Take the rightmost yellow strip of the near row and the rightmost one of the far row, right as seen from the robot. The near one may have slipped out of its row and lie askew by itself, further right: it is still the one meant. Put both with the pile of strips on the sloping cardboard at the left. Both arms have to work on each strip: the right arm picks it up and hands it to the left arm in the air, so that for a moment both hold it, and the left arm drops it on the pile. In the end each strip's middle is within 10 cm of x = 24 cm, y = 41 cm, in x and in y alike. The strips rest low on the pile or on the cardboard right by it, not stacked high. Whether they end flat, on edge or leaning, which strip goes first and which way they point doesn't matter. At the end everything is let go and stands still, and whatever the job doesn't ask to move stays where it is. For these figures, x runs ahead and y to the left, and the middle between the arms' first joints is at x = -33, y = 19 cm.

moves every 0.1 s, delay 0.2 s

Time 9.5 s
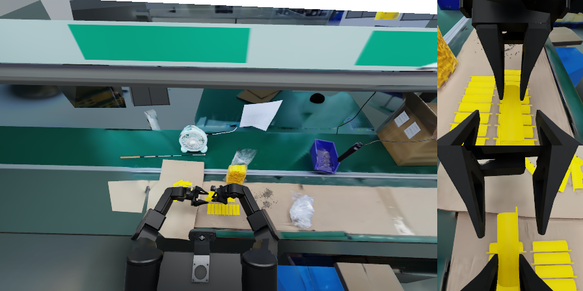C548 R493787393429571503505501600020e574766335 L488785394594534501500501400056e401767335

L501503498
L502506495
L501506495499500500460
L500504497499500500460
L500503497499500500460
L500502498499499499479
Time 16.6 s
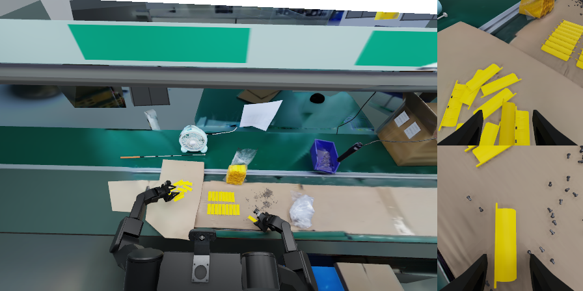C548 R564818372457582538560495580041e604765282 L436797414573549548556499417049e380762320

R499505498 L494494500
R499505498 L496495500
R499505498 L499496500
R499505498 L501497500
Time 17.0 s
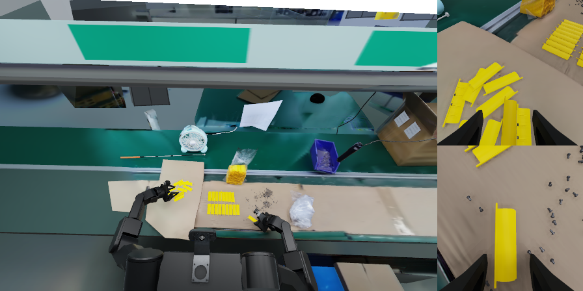C548 R564818372457582538560495580041e604765282 L434796414572549549556500417049e380762320

R499505498
R499505498
R499505498
R499505498499499500494
R499505498499499500494
R500505498499500499491
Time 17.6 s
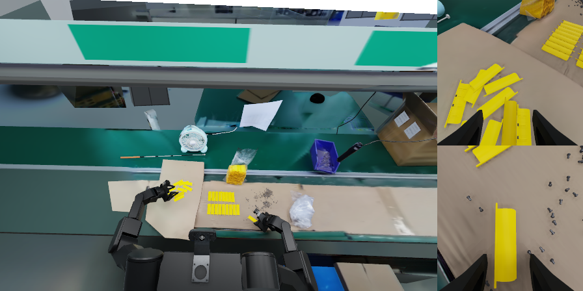C548 R564818372456582538560495580041e604765282 L434796414573549549556500417049e379761320

R500504499499500499495
R500504499499500499492
R501503499499500499494
R501503499499500499491
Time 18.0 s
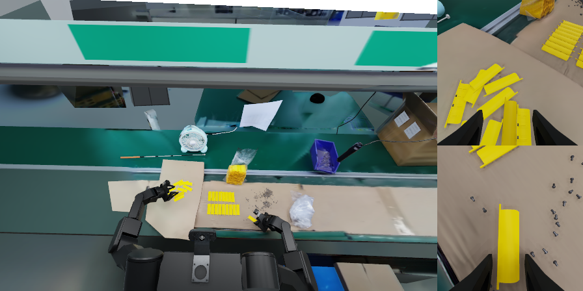C548 R563818371455581537559495580031e604765282 L434796414573549549556500417049e379761320

R501503499499501499494
R502503500499501499476
R502502500499501499479
R502502500499501499481
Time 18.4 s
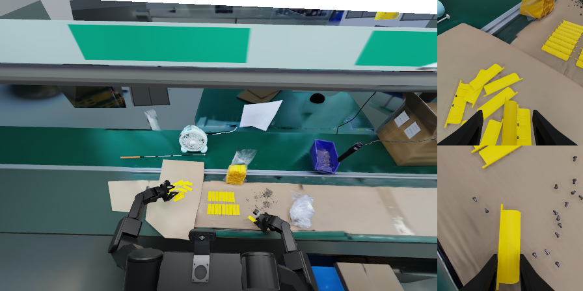C548 R563818371455581537559496581021e604765282 L434796414573549549556500417049e379761320

R502502500499501499481
R502502500499501499481
R502502500
R502502500
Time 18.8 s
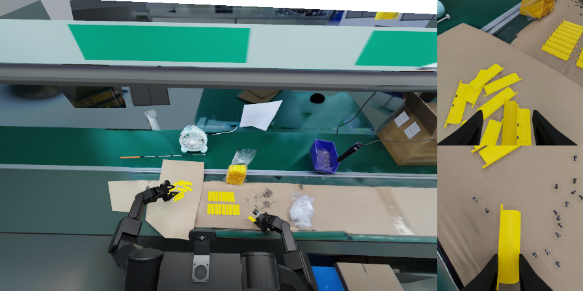C548 R563818371455582537559496581020e604765282 L434796414573549549556500417049e379761320

R502502499
R502502499
R502502500
R502502500
R502502500
R502502500
R501495500500499500490 L503498498500501499500
R501488500 L506496496500503499500
R494471503500495500490 L514489492501508498500
R486454508502491501490 L520484488501513497500
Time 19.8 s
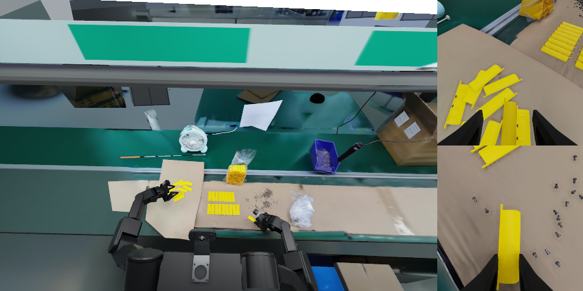C548 R563818371456582536559497580020e604765283 L435795414573548548555500417049e379761320

R472444519505487502490 L531478486502517497500
R462439530506485503490 L538476485503520496500
R449449531506482504490 L546479482503522495505
R443459529505481504490 L552482483502522494505
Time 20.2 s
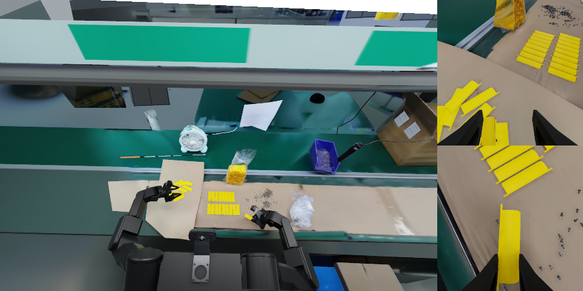C548 R554806372448581528551502586020e605763289 L443789407583544533538498407049e380760323

R435468527504482506490 L560489485501522494505
R434474527503482506490 L562493486501521494500
R436479525502485505490 L555502490500516496500
R438482526502488504490 L550506492499512497500e528500526
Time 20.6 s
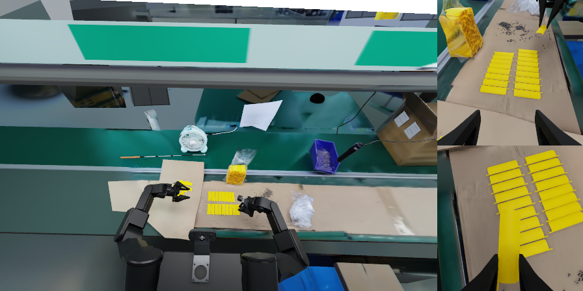C548 R531792382437576517527501596020e599763309 L462781399592538507507501400055e385758332

R441485521502489504490 L544508494499508498500e522498521
R447489518502491503490 L538510496499506500500
R459491514502495502490 L532509498499503499500
R467494512502497500490 L528508499
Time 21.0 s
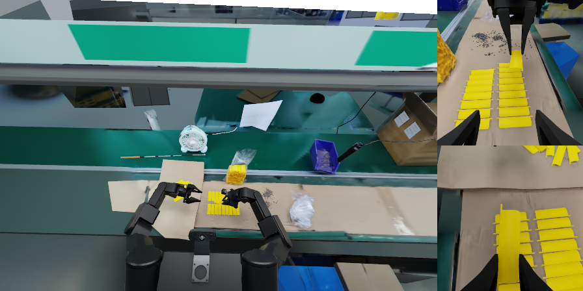C548 R507788389430571506510501599020e585765327 L478783395594534492491502400055e394759340

R479494508 L520506499e507497508
R486492507 L514506498e502493508
R496491507 L507505497
R499492506
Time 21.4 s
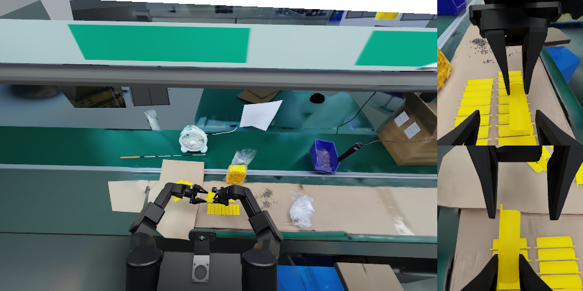C548 R495788391429571503506502600020e576766334 L487785394594533491490501401055e399760342

R500491506 L498500504
R500492506 L499499504
R500491506 L499500502
R500492506
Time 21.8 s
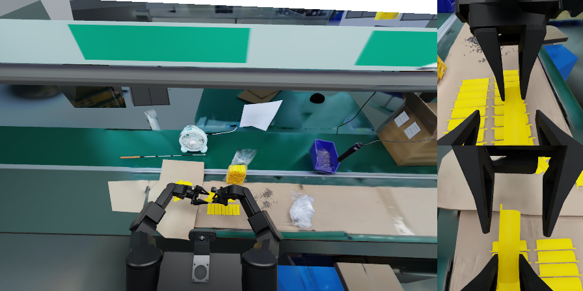C548 R494788391429571503506502600020e575766334 L489786393594533489489501401055e399759343

R500493505
R500497502
hold
hold
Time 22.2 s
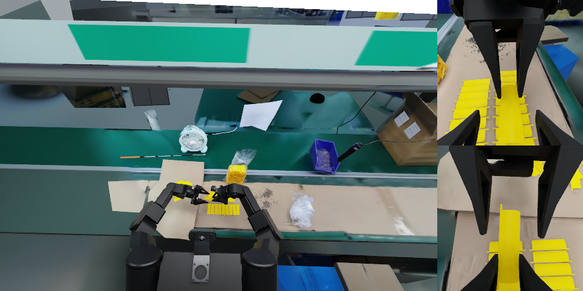C548 R494786393430571504506500600020e575766335 L489785394594533490489501401055e399758343

L500501500500500500460
L500501500500500500460
L500501500500500500460
L500501501500500500479
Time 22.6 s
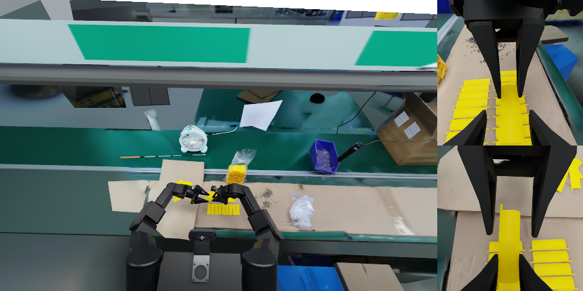C548 R494786393430571504506500600020e575766335 L488785394594533490489501401032e399758343

L500501500500500500481
L500501500500500501481
L500501500500500500481
hold
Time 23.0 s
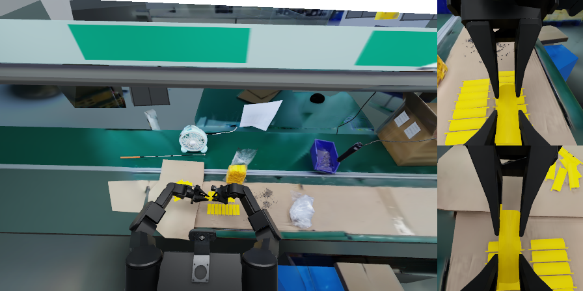C548 R494786393430571505506500600020e575765335 L489785394594533489488501401020e399758343

hold
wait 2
R500500499499500500527
R500500499499500500527
R501500500500500500524
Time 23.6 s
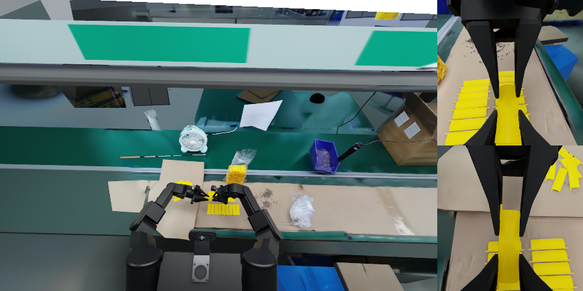C548 R494786393430571505506500600021e575765335 L489785394594533489488501401020e399758343

R501499501500500501506
R501500502
R501500502
R502500502
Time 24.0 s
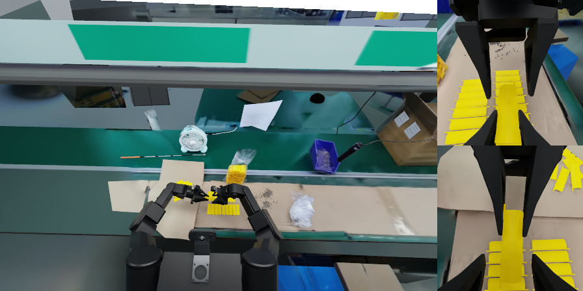C548 R494786392430571504505499600045e575765335 L488786394594533490489501401020e399758343

R506500501 L494498501
R511501500 L488497502
R525500499 L468497510500498501490
R540500499 L451497517500495502490e472477500
R549497502500503498500 L436499529500489504490e467473498
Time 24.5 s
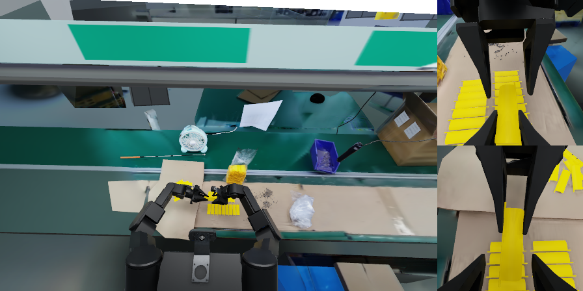C548 R494786392429570503504500600045e577765335 L486785393594532489488501401020e397757343

R546491500 L431506532499487507490
R535489500 L436512533498482505490
R529487501 L439513535498478505490
R518488502 L439517536498477505490
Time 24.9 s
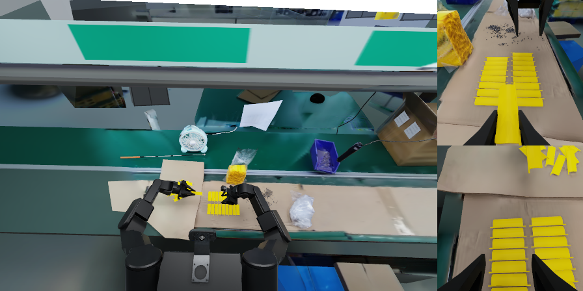C548 R510784391429571503506502600045e586761332 L464786404593537502502500400020e388750342

R513492501 L440523534497477504490e488492494
R507496499 L450532529497478505490
R506498499 L457534523497479505490
R505498500 L472533514497484504490
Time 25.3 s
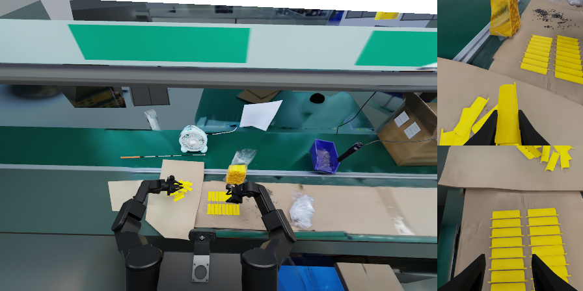C548 R515781392429571504506501600045e590758331 L442792420586542530533500406020e383748339

R505498500 L483535505497487503490
R505498500 L493526501498492502490
R505498500 L503517498498496500490
R503498500 L508508500
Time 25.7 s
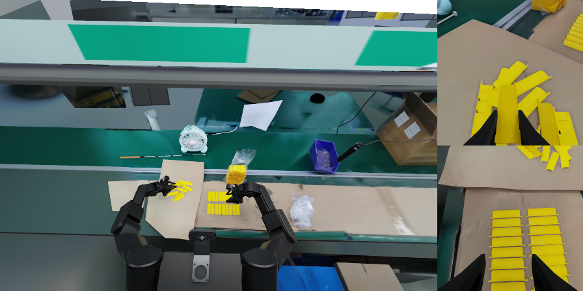C548 R516781392429571504506501600045e591758331 L430804426574548547553501416020e382749337

L509503500
L508502499
L507502499
L507502499
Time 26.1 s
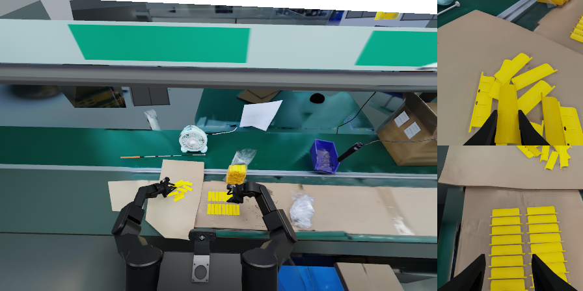C548 R516780392430571504506500600045e591757331 L429806426572549549556501417020e383751337

L507502499
L506502499
L504502499
hold
hold
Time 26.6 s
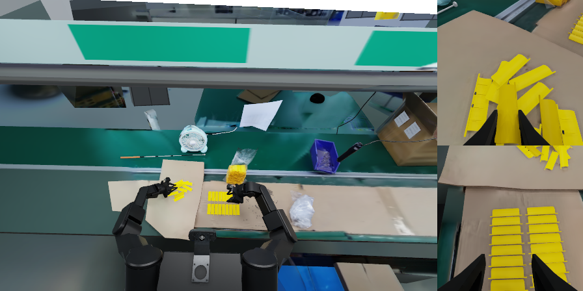C548 R516780392430571504506500600045e591757331 L431807426573549548555500417020e383751337

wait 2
L500500500500500500531
L500500500500500500531
L500500500500500500527
L500500500500500500507
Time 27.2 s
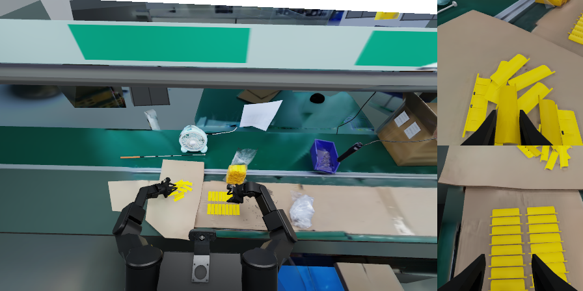C548 R516780392430571504506500600045e591757331 L431807426573549548555500417033e383751337

hold
hold
hold
L498492499
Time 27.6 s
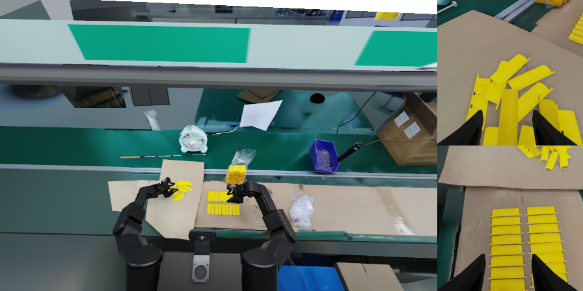C548 R516780392430571504506500600045e591757331 L431807426573549548555500417049e383752337

L497484497
L488468492
L480452488503501501500
L469451488504501502500
L471459487504501502500
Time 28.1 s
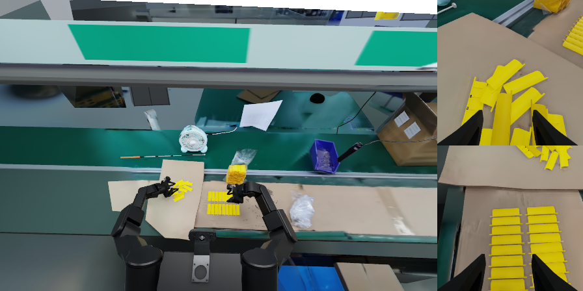C548 R516780392430571504506500600045e591757331 L431801424573549548557496418049e381752334

L483474489502501502500
L490484490
L494491494
L494493497
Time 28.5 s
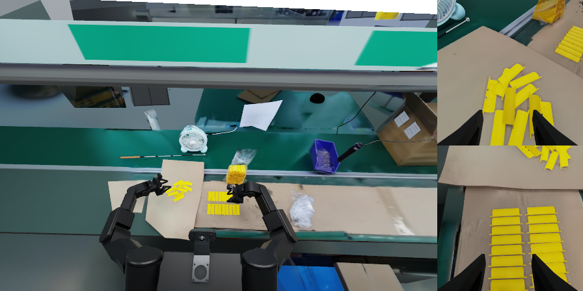C548 R516780392430571504506500600045e591757331 L422789421572548549557498418049e372748327

L494495498
L494495498
L494495498
L494495498
L495496499
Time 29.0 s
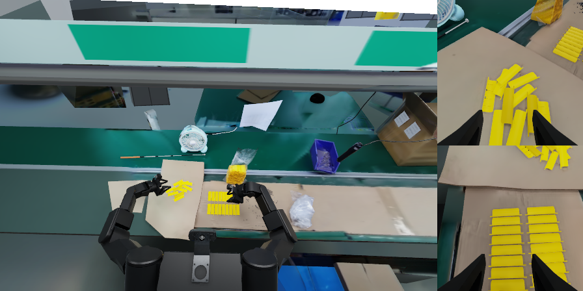C548 R516780392430571504506500600045e591757331 L422788420573548549556498417049e372748326

L498498499
hold
hold
hold
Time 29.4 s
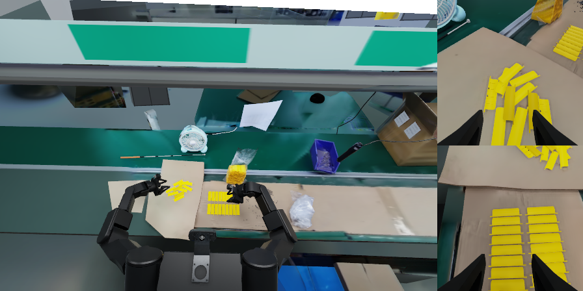C548 R516780392430571504506500600045e591757331 L421787420572549549556500417049e371747326

hold
hold
hold
hold
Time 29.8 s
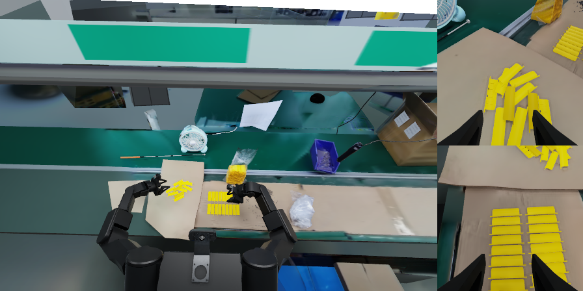C548 R516780392430571504506500600045e591757331 L421787420572549549556500417049e371747326

hold
hold
hold
hold
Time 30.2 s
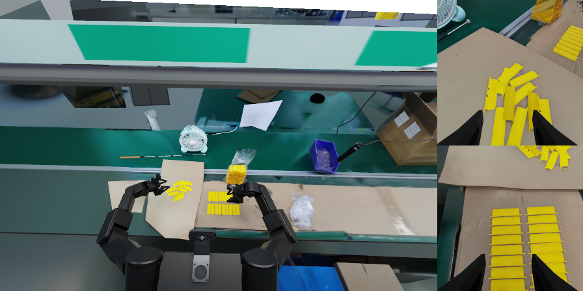C548 R516780392430571504506500600045e591757331 L421787420572549549556500417049e371747326

hold
hold
hold
hold
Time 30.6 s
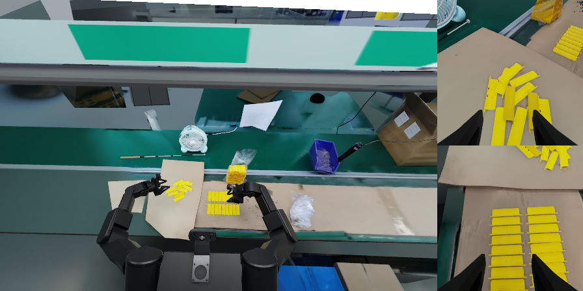C548 R516780392430571504506500600045e591757331 L421787420572549549556500417049e371747326

done
